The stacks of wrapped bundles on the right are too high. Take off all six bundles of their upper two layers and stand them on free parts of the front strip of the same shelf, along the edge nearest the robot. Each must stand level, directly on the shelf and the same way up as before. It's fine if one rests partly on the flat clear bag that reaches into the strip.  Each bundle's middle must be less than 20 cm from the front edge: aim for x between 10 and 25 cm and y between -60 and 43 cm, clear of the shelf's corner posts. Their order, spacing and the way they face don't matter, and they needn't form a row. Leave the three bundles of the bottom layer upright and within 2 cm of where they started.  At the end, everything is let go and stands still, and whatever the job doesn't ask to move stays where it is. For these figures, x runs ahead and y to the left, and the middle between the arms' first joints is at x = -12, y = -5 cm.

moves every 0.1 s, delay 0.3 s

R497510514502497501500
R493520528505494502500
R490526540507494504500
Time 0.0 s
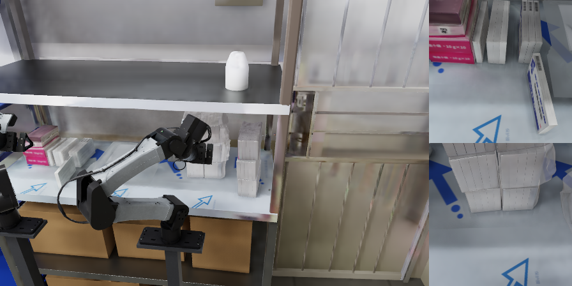C528 R481635494506556582600501493098 L322637503504553585600501495098

R491526544509497505500
R491521546510500506500
R491521545509503507500
R494514545509505506500
R498509545509507505500
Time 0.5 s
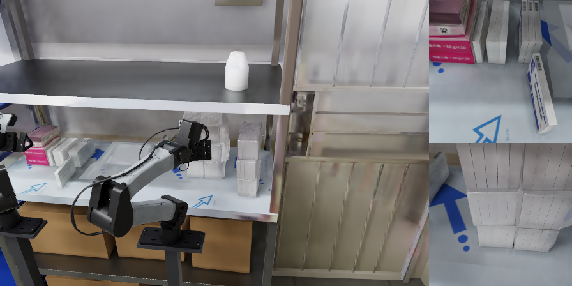C528 R476639513495537593600496507098 L322637503504553585600501495098

R503509527503508505500
R505513510498507505500
R505507500498506503500
R503503500500503502500
R501503500
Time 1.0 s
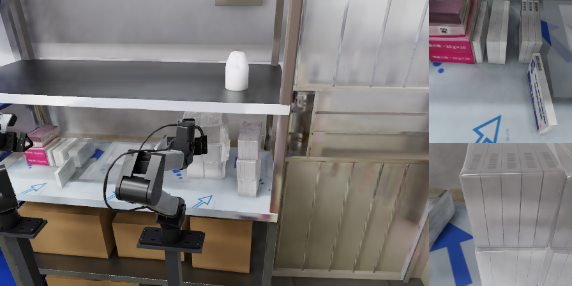C528 R474641527496529596600499504098 L322637503504553585600501495098

R501503499
R500504499
R500502500
hold
hold
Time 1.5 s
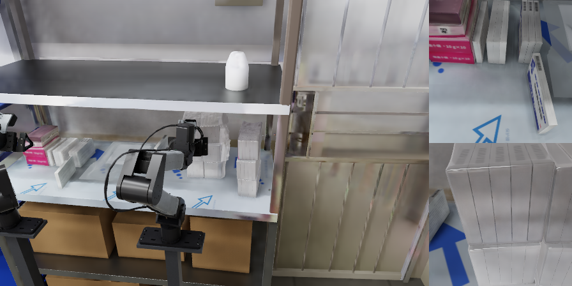C528 R474642526498529596600501502098 L322637503504553585600501495098

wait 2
R501495516
R502489533501500499500
R502487539
R504483536503501499500
R504481531505502499500
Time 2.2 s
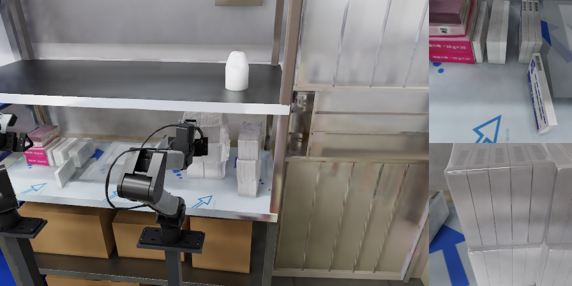C528 R474643530497530595600501502098 L322637503504553585600501495098

R503483530504501500500
R502485523503501500500
R501483516504501499500
R501481508505501499460
R501479504505500499460
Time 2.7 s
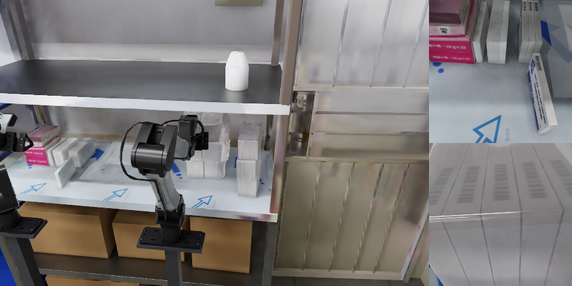C528 R474643542498531595600501502098 L322637503504553585600501495098

R500481497505500500460
R500482490505500500460
R500479484506500500460
R500476481506500499460
R500476479505500499490
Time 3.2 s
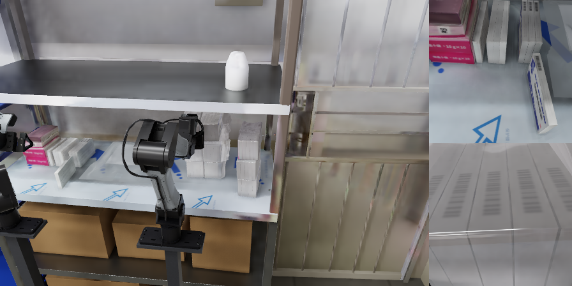C528 R474643541499530595600501500065 L322637503504553585600501495098

R500478476505499499490
R501481484505499499490
R501484492505499499490
R500487499504498499490
R500488499503498499490
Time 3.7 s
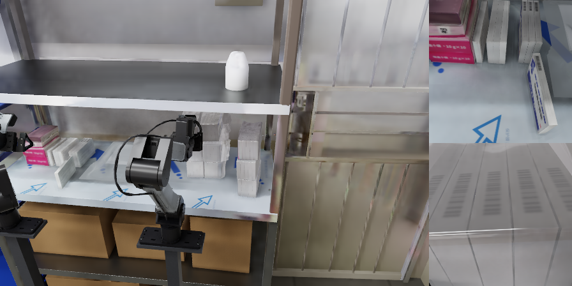C528 R474639533500529596600501500065 L322637503504553585600501495098

R500488499503498499490
R500487500504498499490
R500486500504499499490
R499489501503499499490
R500490501503499499490
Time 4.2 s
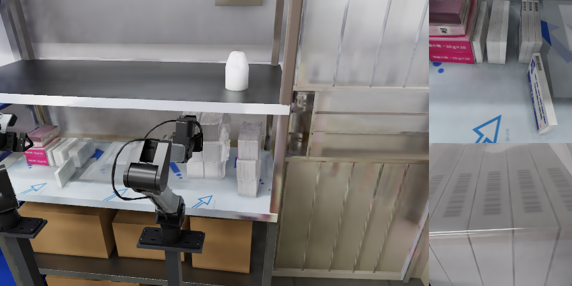C528 R474639532499529596600502500065 L322637503504553585600501495098

R500492502
R501493502
R500493502
R501494502
R501495501
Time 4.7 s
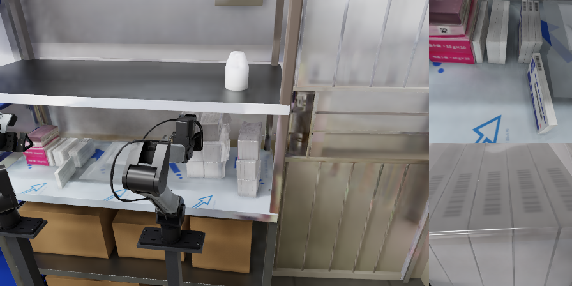C528 R474638532498527596600501501065 L322637503504553585600501495098

R501495501
R500496501
R500497501
hold
hold
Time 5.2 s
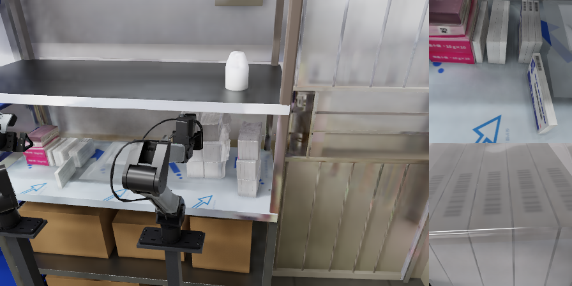C528 R474637532498526596600501501065 L322637503504553585600501495098

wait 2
R479509501498497500490
R458517503496494500490
R437523502496493500490
R432530501494495500490
R433537496493499500490
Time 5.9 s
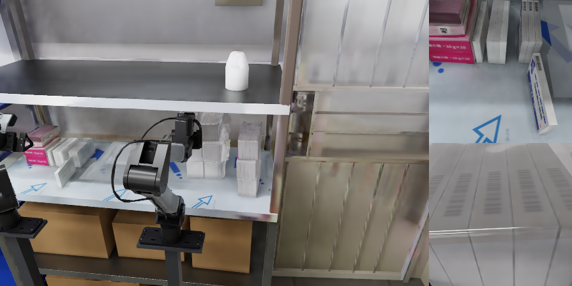C528 R467636533493525597600500507065 L322637503504553585600501495098

R437542494492503500490
R439538491493505500490
R441536489494506500490
R443533485496507499490
R442529484499507500490
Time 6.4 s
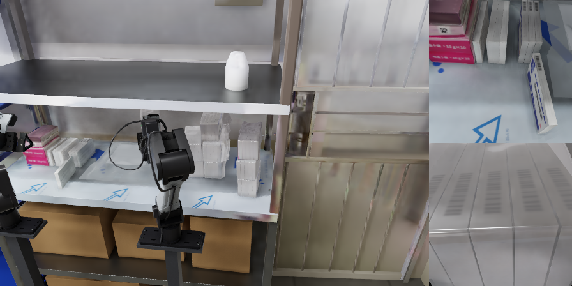C528 R430642532475526593597500526065 L322637503504553585600501495098

R443530480499507500490
R445535477499507499490
R447538474499507499490
R448539472500507500490
R452542471500507500490
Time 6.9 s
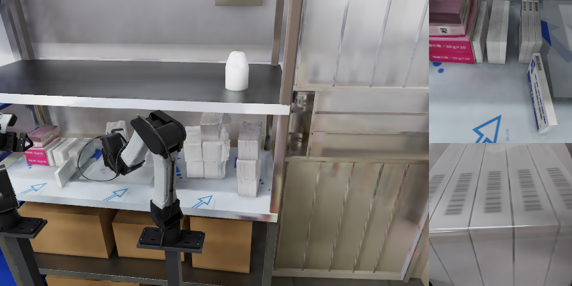C528 R398654523470529591595499532065 L322637503504553585600501495098

R455545470501507499490
R466548474501507499490
R476549477501508499490
R495542487501509499490
R507534494502509500490
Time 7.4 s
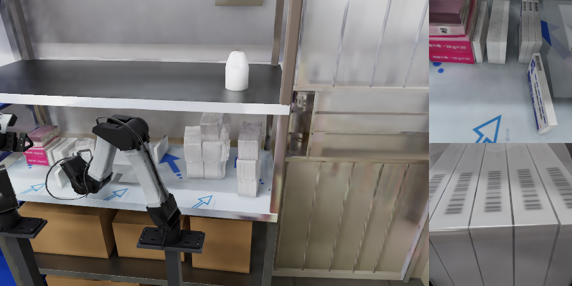C528 R370670509467530589594500535065 L322637503504553585600501495098

R514520499502508500490
R515513500502507498490
R514509499502506498490
R514509499501505497490
R514511499501505496490
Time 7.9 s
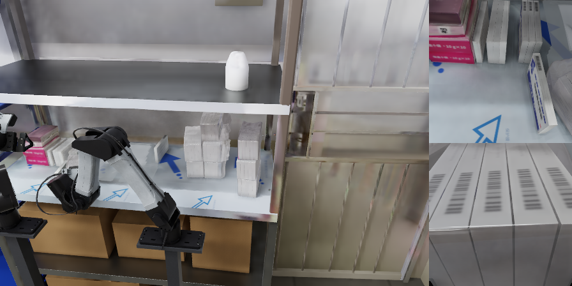C528 R365680506469529590595502532065 L322637503504553585600501495098

R514512498501505496490
R513511498501504495490
R510509498500502496490
R508506498500501497490
R507506498
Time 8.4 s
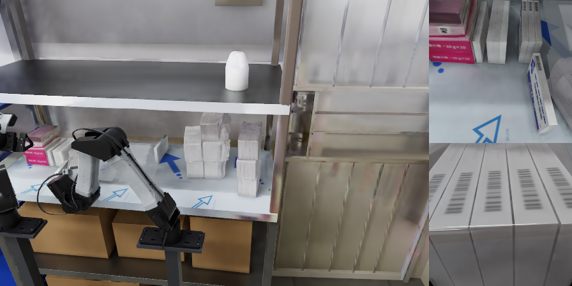C528 R367681506472528592596502529065 L322637503504553585600501495098

R505505499
R503504499
R502503500
R501503500
R500502500
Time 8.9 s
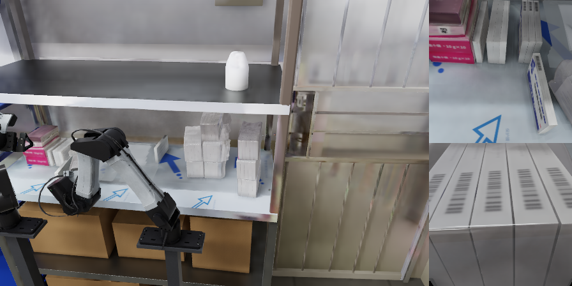C528 R368682506473528592596500528065 L322637503504553585600501495098

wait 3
R501496500500500501532
R503491499500500502532
R504480487499499502526
R503466476499499504500
R502445476499500508500
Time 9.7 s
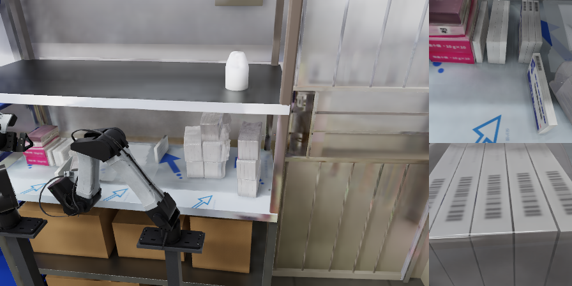C528 R369683506474528592596499528095 L322637503504553585600501495098

R504434482499501510500
R522438501498503509500
R536445514498503508500
R552460525497502505500
R560471532496501503500
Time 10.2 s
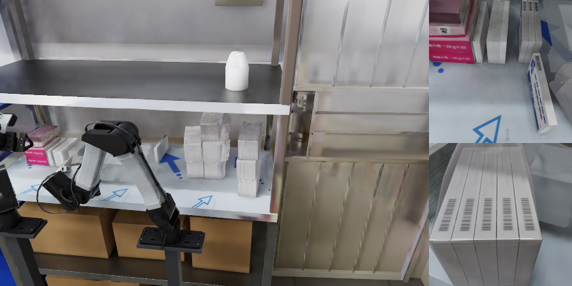C528 R374668498474532591596496528096 L322637503504553585600501495098

R562481532496500500500
R560485529496498499500
R560488527496497498500
R560489525497496499500
R559489522498496499500
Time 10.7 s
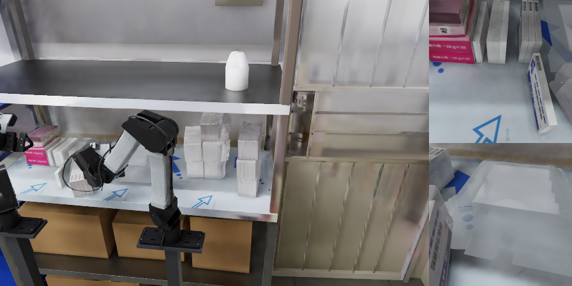C528 R403656512483534593599501517096 L322637503504553585600501495098

R559491519499496499500
R558491515500495499500
R558490513501495499500
R557489509501495499500
R555487507502494499500
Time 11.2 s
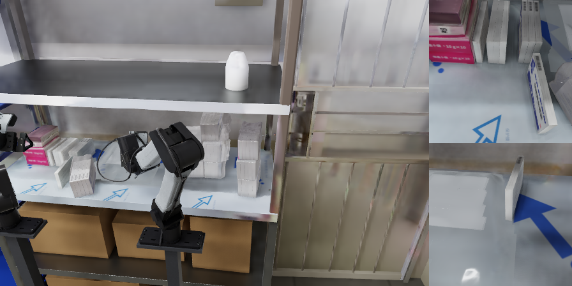C528 R439652525496536593600502504096 L322637503504553585600501495098

R555479506505493499500
R555471507507493499500
R553474504506492499500
R552474503506490499500
R544472506507487498500
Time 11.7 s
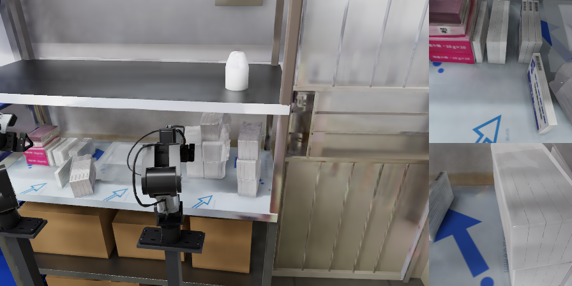C528 R470649528507535593600501491096 L322637503504553585600501495098

R536471509507485498500
R513471510508484497500
R497472509508485496500
R489475507508487496500
R492476506507491496500
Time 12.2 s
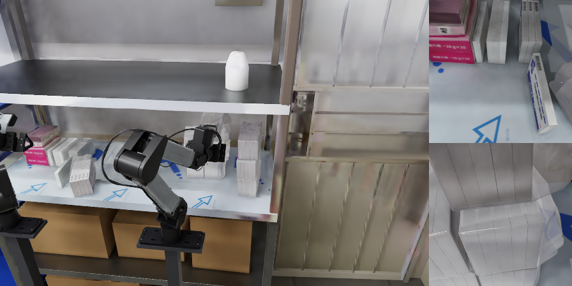C528 R495648529508536593599504490096 L322637503504553585600501495098

R495477505506493496500
R497478505506495497500
R498482504505496497500
R498489502503497498500
R499493501
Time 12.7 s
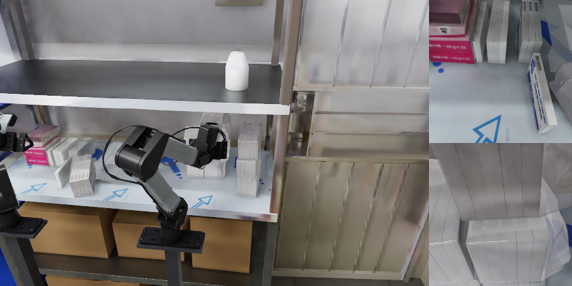C528 R493644530500532595600503499096 L322637503504553585600501495098

R500495500
R500498500
hold
hold
hold
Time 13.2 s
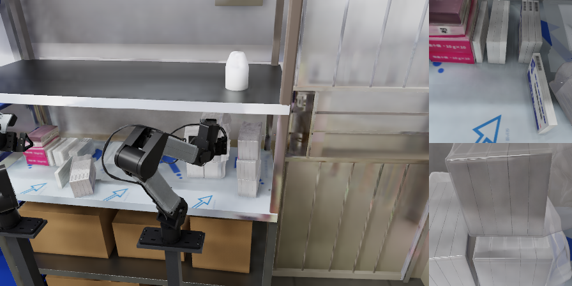C528 R492642530498529596600501502096 L322637503504553585600501495098

R500500515500504500500
R499499529499507501500
R502503535498509502500
R508508531497512503500
R511509526497511503500
R510509523498509502500
R509508522498506502500
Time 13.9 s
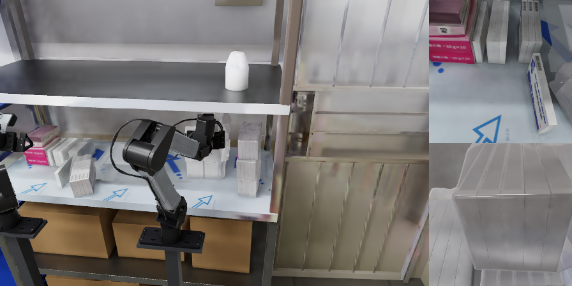C528 R491640540501528596600500499096 L322637503504553585600501495098

R506509521498505502500
R504508516498504502500
R502507511498503502500
R501502503499503502460
R499499499500502501460
